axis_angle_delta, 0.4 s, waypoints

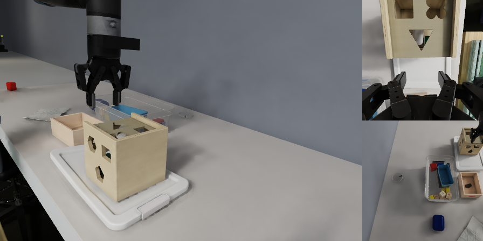R 357 -201 188, -5 0 -100, -100 -1 5, 57. Camera 72 -748 348, 68 66 -32, 71 -70 6

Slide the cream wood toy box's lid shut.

position: 0.0 0.6 6.2; rotation: -0.69 -0.40 0.60 0.6; gripper: 8.5
